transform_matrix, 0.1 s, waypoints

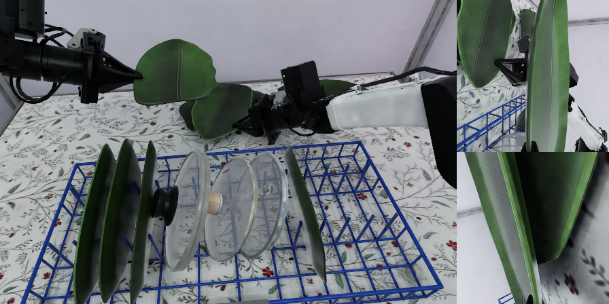R 552 -46 31, 36 82 -46, -32 -35 -88, 3. L 501 143 211, 30 -86 -41, 5 -42 91, 2. Camera 37 -11 486, 69 -1 -73, -6 -100 -3
right matrix: 0.880 -0.316 0.355 0.552 -0.457 -0.355 0.815 -0.046 -0.132 -0.880 -0.457 0.031; gripper: 0.003
left matrix: 0.954 0.047 0.297 0.501 0.288 -0.420 -0.861 0.143 0.084 0.906 -0.414 0.211; gripper: 0.002

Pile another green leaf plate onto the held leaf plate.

right matrix: 0.888 -0.271 0.371 0.555 -0.449 -0.339 0.827 -0.047 -0.098 -0.901 -0.422 0.048; gripper: 0.000
left matrix: 0.953 0.060 0.296 0.502 0.293 -0.424 -0.857 0.145 0.074 0.904 -0.422 0.210; gripper: 0.000
